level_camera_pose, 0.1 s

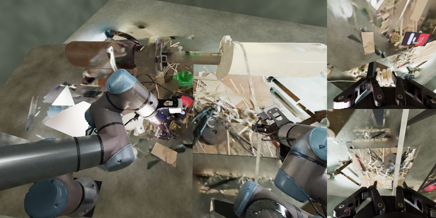R 385 634 243, 6 86 50, -99 0 12, 50. L 18 563 206, 54 82 -19, 45 -9 89, 49. Camera 744, -6 88 48, 100 7 0
R596659311506586550401500512050 L505641301554582481545491589049

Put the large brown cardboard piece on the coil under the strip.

L504642301554582480545492589082
